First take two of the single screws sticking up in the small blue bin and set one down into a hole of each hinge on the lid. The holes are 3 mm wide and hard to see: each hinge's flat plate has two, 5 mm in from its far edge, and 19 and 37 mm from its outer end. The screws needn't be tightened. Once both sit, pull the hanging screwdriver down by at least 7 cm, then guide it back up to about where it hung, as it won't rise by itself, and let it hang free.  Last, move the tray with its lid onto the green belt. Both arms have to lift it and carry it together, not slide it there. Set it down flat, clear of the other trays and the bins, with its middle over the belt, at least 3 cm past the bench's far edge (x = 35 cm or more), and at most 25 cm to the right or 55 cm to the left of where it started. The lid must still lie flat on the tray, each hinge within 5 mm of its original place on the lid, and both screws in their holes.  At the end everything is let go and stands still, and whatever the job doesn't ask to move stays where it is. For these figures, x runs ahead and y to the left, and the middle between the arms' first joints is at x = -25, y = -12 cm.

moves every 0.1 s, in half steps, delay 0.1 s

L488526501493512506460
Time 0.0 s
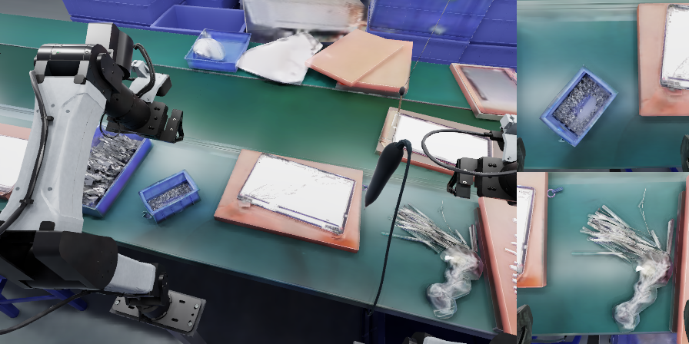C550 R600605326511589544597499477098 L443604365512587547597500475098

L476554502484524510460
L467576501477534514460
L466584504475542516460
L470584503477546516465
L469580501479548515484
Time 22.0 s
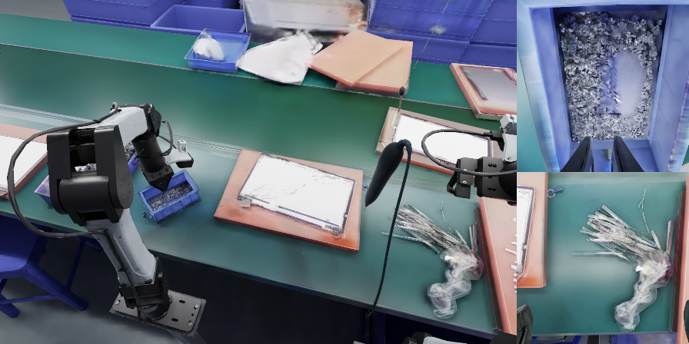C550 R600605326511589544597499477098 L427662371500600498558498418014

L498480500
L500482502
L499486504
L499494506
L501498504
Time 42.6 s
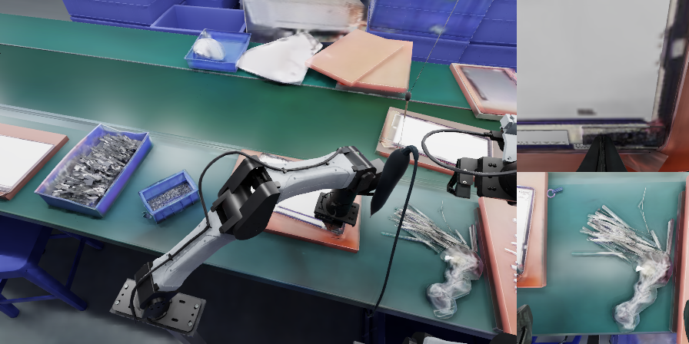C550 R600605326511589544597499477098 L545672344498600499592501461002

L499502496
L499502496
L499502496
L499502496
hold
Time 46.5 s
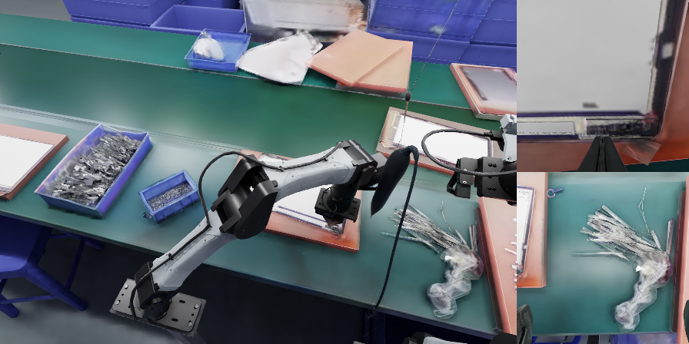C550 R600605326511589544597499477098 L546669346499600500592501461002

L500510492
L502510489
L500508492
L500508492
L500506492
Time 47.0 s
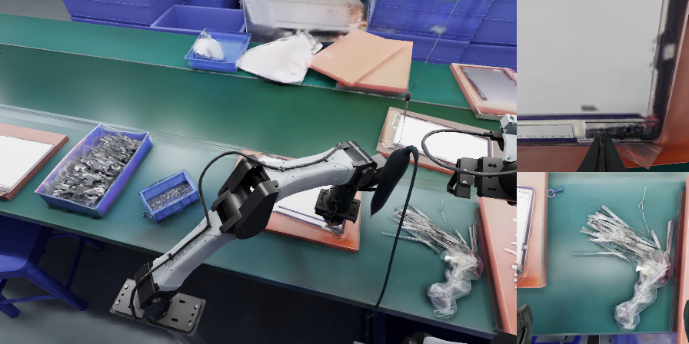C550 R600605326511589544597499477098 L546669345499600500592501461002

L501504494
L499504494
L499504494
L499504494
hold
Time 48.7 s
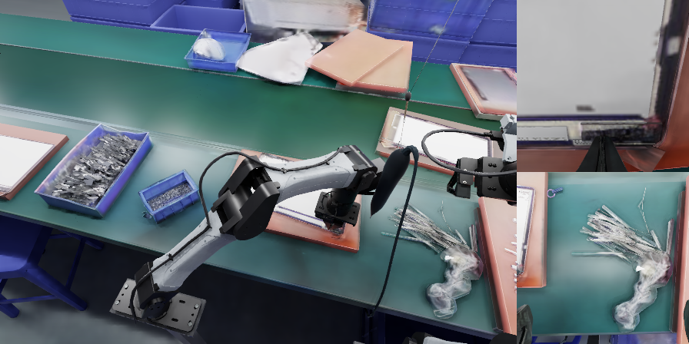C550 R600605326511589544597499477098 L546671344498600500592501461002

L502504500
L500506498
L500506498
L500506500
L502504500
L502504500
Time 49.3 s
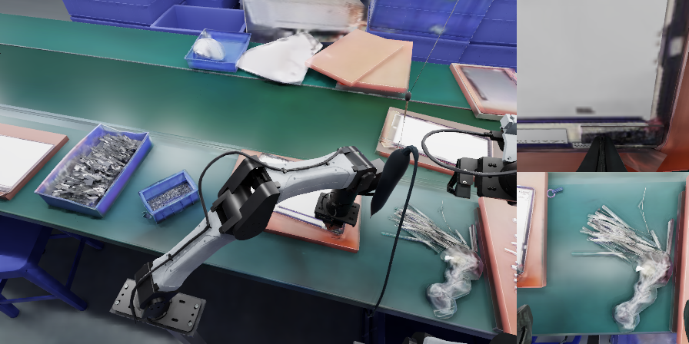C550 R600605326511589544597499477098 L545672344499600500592501461002

L502504500
L502504500
L502504500
L500504498
L500504498
L500504498
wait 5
L500504498
L500506500
L500508498
L500508498
L498508499
L498508499
L498508499
L498508499
L498508499
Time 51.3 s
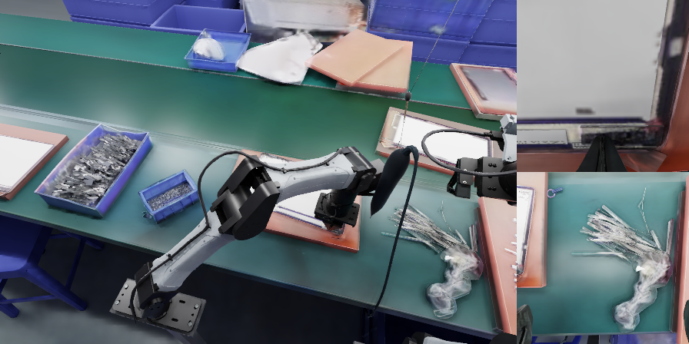C550 R600605326511589544597499477098 L545672344499600500592501461002

L498508499
L498506499
L500506498
L498506499
L498506499
L498506499
L498506499
L498506499
L498506499
L500500500
L502494501
L505486503
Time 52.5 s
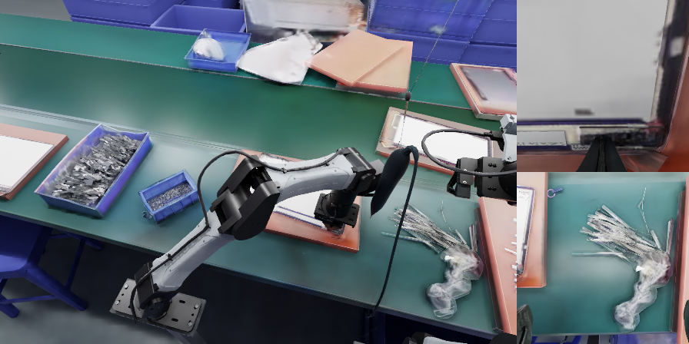C550 R600605326511589544597499477098 L545672344499600500592501461002

L505480503
L504474501
L504470501
L505470503
L505474503
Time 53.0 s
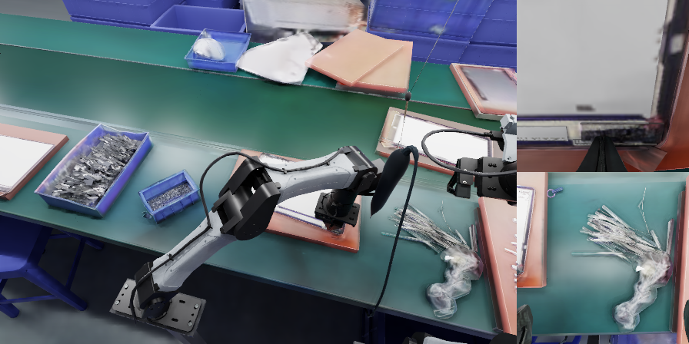C550 R600605326511589544597499477098 L545671344498600499592502461002

L505480503
L505482503
L507482504
L507482504
L507484504
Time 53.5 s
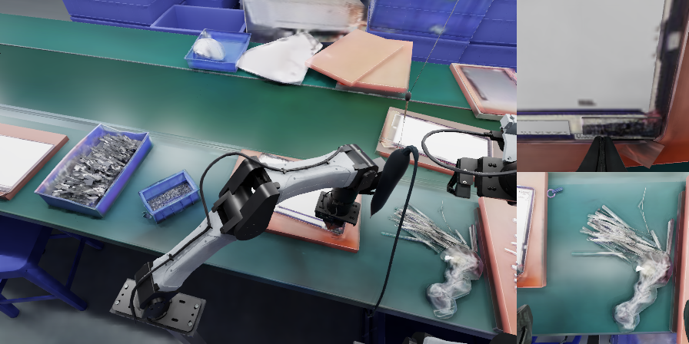C550 R600605326511589544597499477098 L545670344498600499592502461002

L502492501
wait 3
L498500500
L498502499
L498506499
L498510499
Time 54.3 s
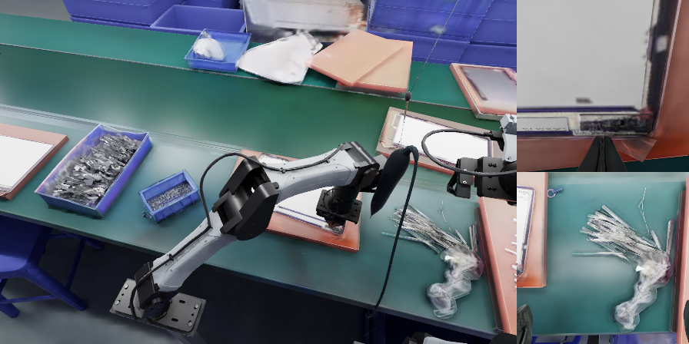C550 R600605326511589544597499477098 L546669344499600499592501461002

L500508500
hold
hold
hold
hold
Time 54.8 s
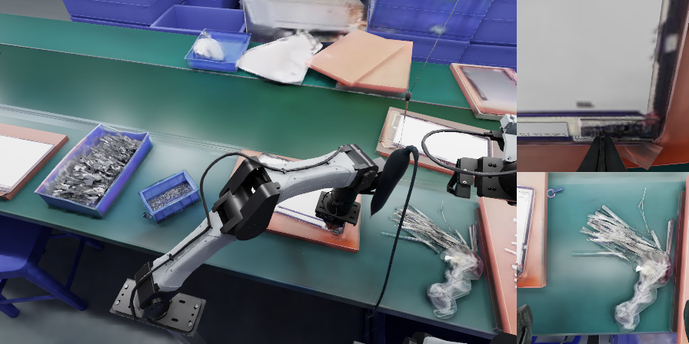C550 R600605326511589544597499477098 L545671344498600499592502461002

L500496500
L502492501
L502490501
L502488501
L502488501
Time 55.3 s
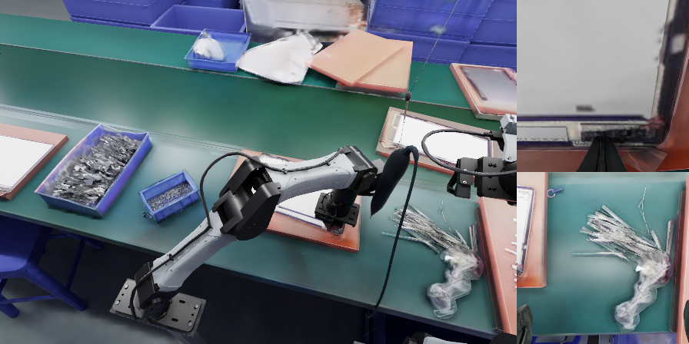C550 R600605326511589544597499477098 L545672344497600499592502461002

L502488501
L500490500
L500494500
hold
hold
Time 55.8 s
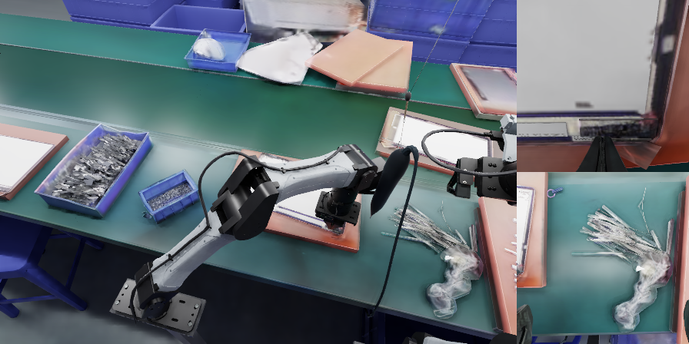C550 R600605326511589544597499477098 L546670344499600500592501461002

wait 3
L500506500
L500508500
L498510500
L498510500
L500508502
L503506503
L502506501
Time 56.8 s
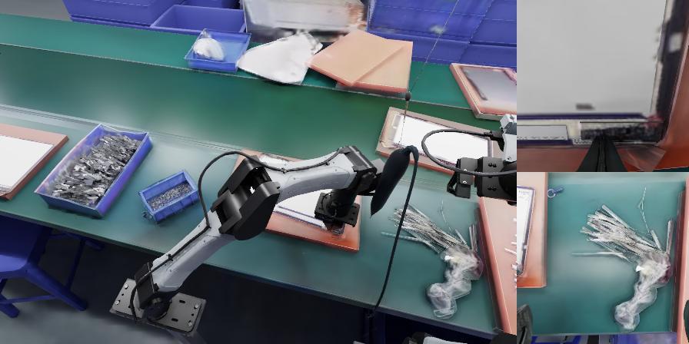C550 R600605326511589544597499477098 L545671344499600499592501461002

L500506502
L500506502
hold
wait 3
L500500502500500500514
L500500500500500502508
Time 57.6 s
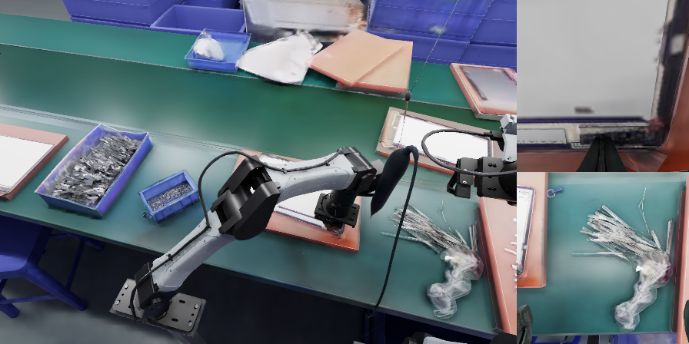C550 R600605326511589544597499477098 L545672344498600499592501461004

L500496500500500502505
L500494502
L500478502500500500506
L500466502500500500506
L493450497510508491500
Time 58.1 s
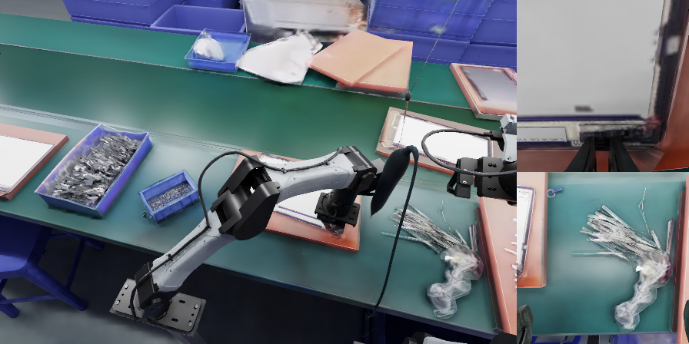C550 R600605326511589544597499477098 L546671344499600500592501461013

L484442493518516481500
L477434489527524475500
L495420497535528463500
L514420505539530456500
L516430507539530458500
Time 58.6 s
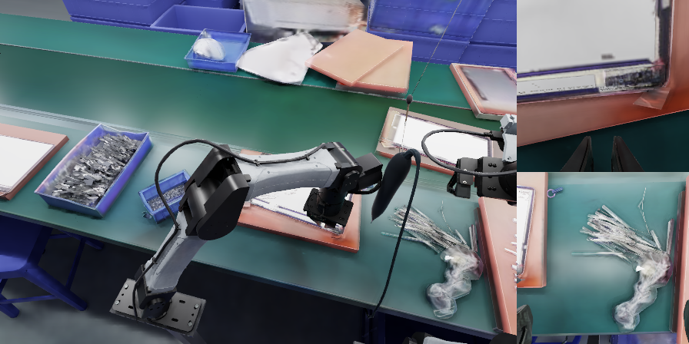C550 R600605326511589544597499477098 L538658340512599512587495450015

L516436508540530460540
L521436510540530460540
L525430511540530460540
L529426512539528458526
L533422511541528457516
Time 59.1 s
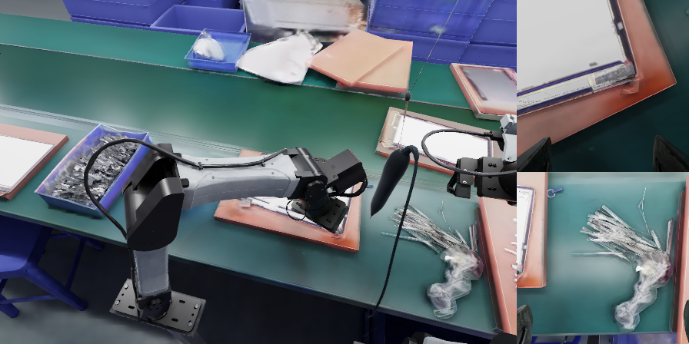C550 R600605326511589544597499477098 L536647339537589527575489434076

L534422506541530457500
L536420506541530457500
L538418505541530457500
L538414505541530457500
L537412502541530457500
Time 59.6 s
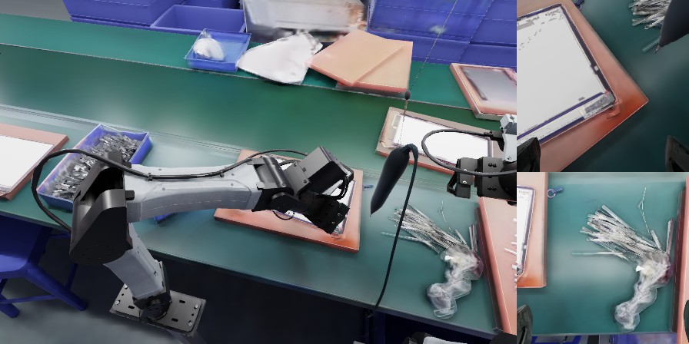C550 R600605326511589544597499477098 L537636339558574536561490422079

L537412500541532456500
L538410497541532456500
L541414501541532456500
L543414500540532454500
L555408508537524448500
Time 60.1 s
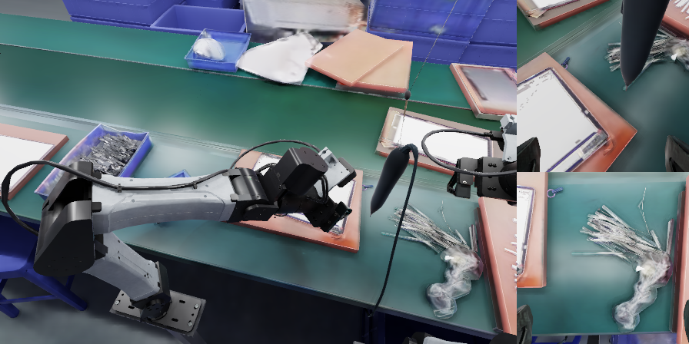C550 R600605326511589544597499477098 L541625337579549537544498410079

L564398518534516443500
L554410518526510453500
L539438516517506467500
L523468511510504481500
L517482510507504488500
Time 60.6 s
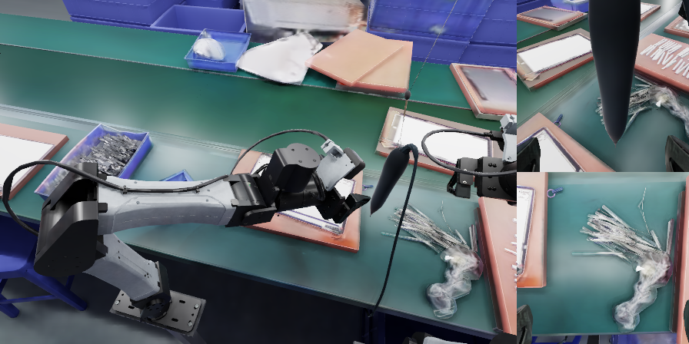C550 R600605326511589544597499477098 L547614338589527537538500408079

L515490511506504492500
L512496509505502495500
L512496507
L507494503
L504492501
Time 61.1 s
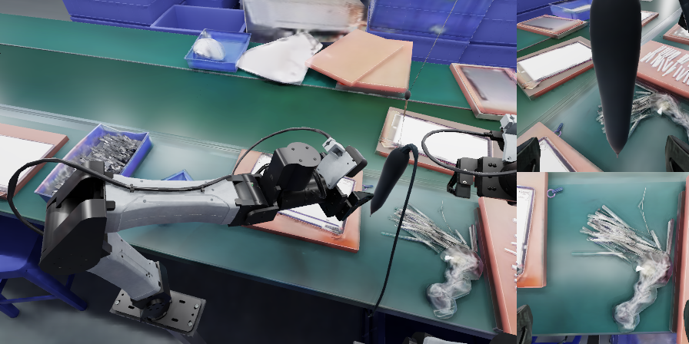C550 R600605326511589544597499477098 L549613339590524536537501407079

L502492501
L500496502
hold
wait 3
L521504495493500497500
L545510491488500494500
